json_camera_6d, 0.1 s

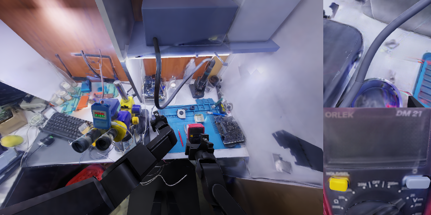R 170 171 524, 0 -36 93, 100 0 0, 75. L -45 70 697, -41 -40 82, 88 -41 23, 48. Base. Camera 654, 0 -51 -86
{"right": {"position": [0.170, 0.171, 0.524], "rotation": [0.002, -0.931, -0.364, 1.000, 0.003, 0.000], "gripper": 0.075}, "left": {"position": [-0.045, 0.070, 0.697], "rotation": [-0.248, -0.817, -0.520, 0.880, -0.415, 0.233], "gripper": 0.048}, "base": [0.000, 0.000, 0.000]}

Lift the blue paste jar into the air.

{"right": {"position": [0.170, 0.170, 0.523], "rotation": [0.002, -0.931, -0.364, 1.000, 0.003, 0.000], "gripper": 0.035}, "left": {"position": [-0.046, 0.069, 0.696], "rotation": [-0.244, -0.816, -0.524, 0.880, -0.414, 0.234], "gripper": 0.043}, "base": [0.000, 0.000, 0.000]}
